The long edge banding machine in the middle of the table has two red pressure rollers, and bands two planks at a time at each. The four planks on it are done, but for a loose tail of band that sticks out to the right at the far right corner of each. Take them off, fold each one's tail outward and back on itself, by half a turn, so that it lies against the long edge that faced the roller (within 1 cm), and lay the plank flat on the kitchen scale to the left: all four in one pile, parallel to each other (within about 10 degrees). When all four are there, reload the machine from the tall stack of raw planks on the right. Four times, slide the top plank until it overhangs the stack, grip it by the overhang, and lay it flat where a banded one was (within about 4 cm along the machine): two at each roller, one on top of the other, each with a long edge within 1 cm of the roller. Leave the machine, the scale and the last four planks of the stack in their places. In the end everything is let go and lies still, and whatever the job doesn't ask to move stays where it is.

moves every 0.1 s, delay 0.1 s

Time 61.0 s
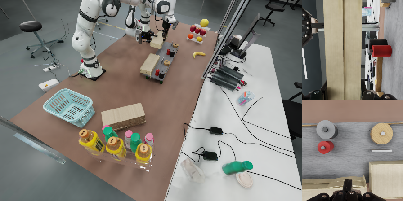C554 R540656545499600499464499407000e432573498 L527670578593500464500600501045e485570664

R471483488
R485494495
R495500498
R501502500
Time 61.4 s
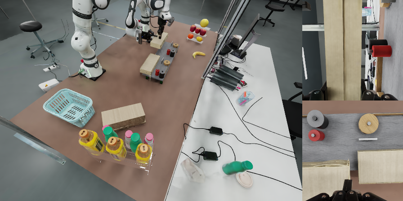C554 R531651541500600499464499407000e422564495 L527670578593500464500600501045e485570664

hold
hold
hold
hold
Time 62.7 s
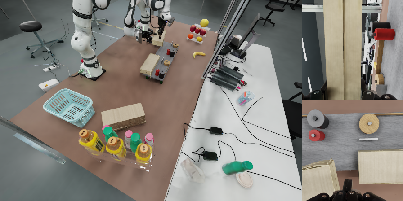C554 R531651541499600500464499407000e422564494 L526668587599502485498600499045e483572663

L490498537500474502490
L489503537500474502490
L488504538499474502490
L488509537499474502490
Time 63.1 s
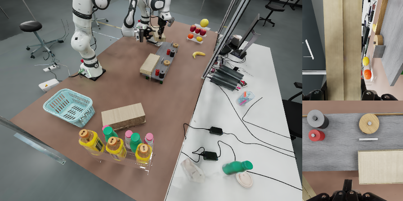C554 R531651541499600500464499407000e422564494 L522668603597505522495600497045e482576659

L488512537500474502490
L489519537500474502490
L488523537500474501490
L488530537499474502490
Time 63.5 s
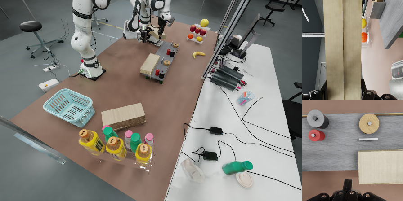C554 R531651541499600500464499407000e422564494 L518674618582509556494600494045e483582654

L488532537500475502490
L488536536500476502490
L488538534500476502490
L491538520499485501490
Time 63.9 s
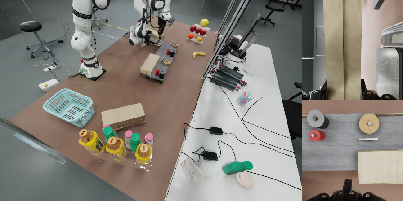C554 R531651541499600500464499407000e422564494 L514688633558511581494599491045e488590648

L495534508500494500490
L496524500
L496517500
L500507500
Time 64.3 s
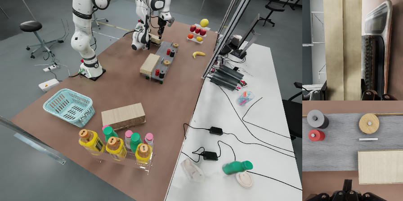C554 R531651541499600500464499407000e422564494 L512701637550512585494599490045e490598644

hold
L498499501
L498499501
L498499501
hold
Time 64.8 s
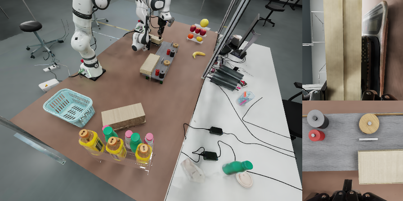C554 R531651541499600500464499407000e422564494 L512702637550512586494599490045e490599643

hold
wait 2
L500500500500500500537
L500500500500500500537
L500500500500500500537
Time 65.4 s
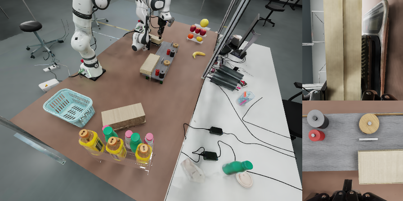C554 R531651541499600500464499407000e422564494 L512701637550511586494599490049e490599643

L499504499499500501529
L500503499499500501520
L500501500499500500512
L496501492
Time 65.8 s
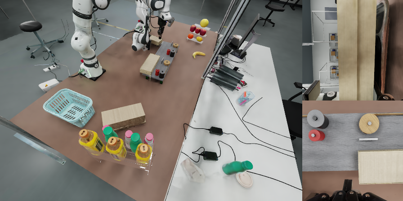C554 R531651541499600500464499407000e422564494 L512701637550512586494599490080e490599643

L491502485
L488503480
L490504483
L496493492
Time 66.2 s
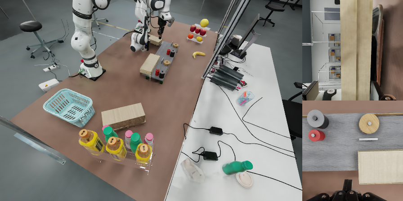C554 R531651541499600500464499407000e422564494 L508701631550512586494599489082e488602642

L500482499
L504484507
L506493512
L509503517
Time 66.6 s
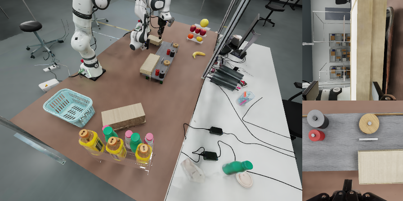C554 R531651541499600500464499407000e422564494 L508695631550512586494599490082e488599643

L510504517
L511502518
L513501523
L514503525
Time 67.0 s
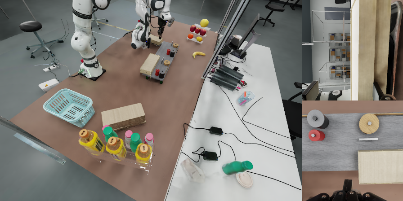C554 R531651541499600500464499407000e422564494 L511695637550512586494599489082e489595645

L500500500
L500500500
L495501488
L496502493
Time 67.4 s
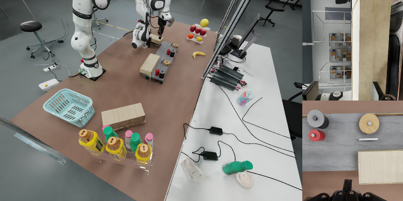C554 R531651541499600500464499407000e422564494 L512694638550512586494599489082e490593646

L499503499
L500503501
L501502501
L501502501
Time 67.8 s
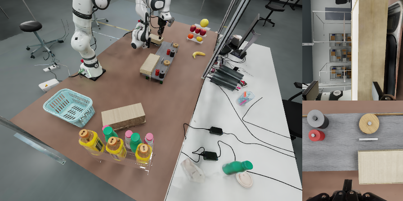C554 R531651541499600500464499407000e422564494 L511694637550512586494599490082e489595645

L494501490500500500492
L488499479500500500492
L484494465501503500495
L485490460501507499500
L490494450501516498500
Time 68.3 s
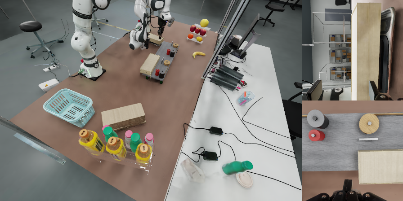C554 R531651541499600500464499407000e422564494 L507693627552512585494599490073e485600643

L493499442501522498500
L494504438501526498500
L495503440501525498500
L498502440501524498500
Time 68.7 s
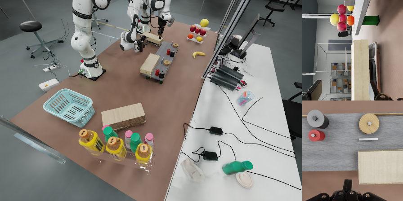C554 R531651541499600500464499407000e422564494 L503693604576510564494599492073e474610642

L497503439501524498500
L496504439501525498500
L495503439501525498500
L495502439501525498500
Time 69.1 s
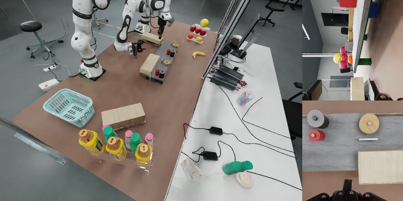C554 R531651541499600500464499407000e422564494 L501694579594507533494600496073e466618642

L496502439500524498500
L495503440500525497500
L495503440501525497500
L494503441501525498500
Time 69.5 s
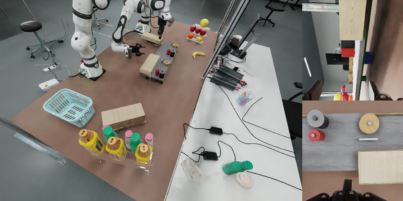C554 R531651541499600500464499407000e422564494 L498695554600504498496600498073e462620643

L495503440501525498500
L494502440501525498500
L494503441501525498500
L497504445501522498500
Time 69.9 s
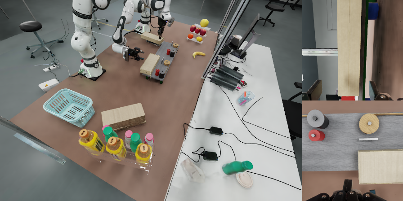C554 R531651541499600500464499407000e422564494 L495696529593502463498600500073e463620643

L502504449501520498500
L514505461500512499500
L524505472500505500500
L524503480
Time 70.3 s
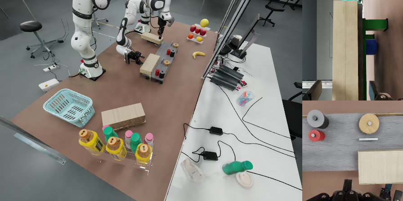C554 R531651541499600500464499407000e422564494 L498697511582501443500600501073e468623641

L518503483
L507501492
L500501497
L497501499
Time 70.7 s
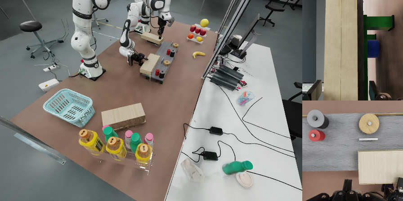C554 R531651541499600500464499407000e422564494 L505698506582501443500600501073e471627640

hold
hold
hold
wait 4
L499497500500500500460
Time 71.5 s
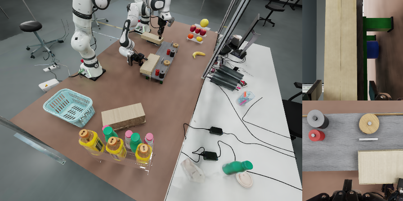C554 R531651541499600500464499407000e422564494 L504698506582501443500600501073e471627640

L498494501500500500460
L498494501500500500460
L499498502500500500460
L500501502500499500460
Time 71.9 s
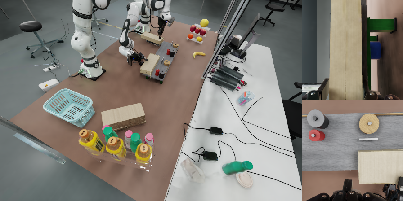C554 R531651541499600500464499407000e422564494 L504696506582501442500600501049e471626640

L500499501500499500460
L500487504500499500460
L500476507500500500460
L505466522
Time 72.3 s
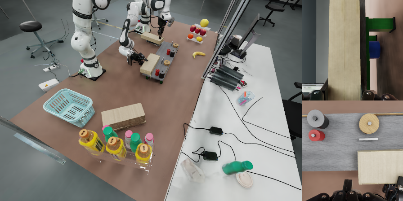C554 R531651541499600500464499407000e422564494 L504695507582501443499600502045e471623640

L509462533
L515466547
L516467551
L517472555
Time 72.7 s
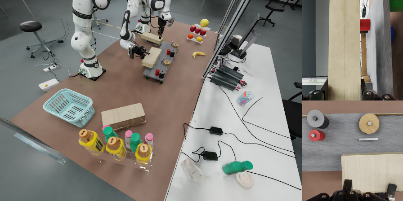C554 R531651541499600500464499407000e422564494 L508684521582502443499600502045e471602646

L517478556
L517483557
L516484557
L516483557
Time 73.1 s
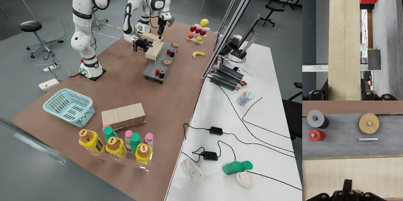C554 R531651541499600500464499407000e422564494 L516678543582502443499600502045e473583656

L517484557
L517484556498500498490
L516484555
L512486543
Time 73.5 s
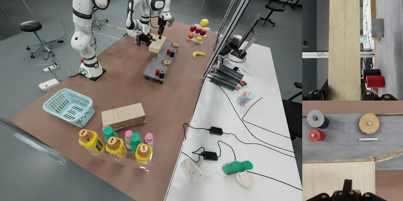C554 R531651541499600500464499407000e422564494 L523674567582502443499600502045e476571666

L509488532
L504490513
L501492504
L499493498
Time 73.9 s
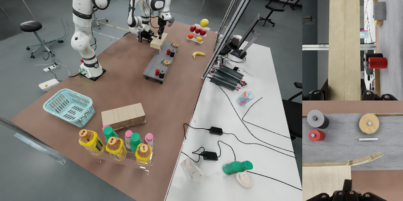C554 R531651541499600500464499407000e422564494 L526672578582501443499600502045e478565672

L500494499
L500494499
L500494499
L500496500
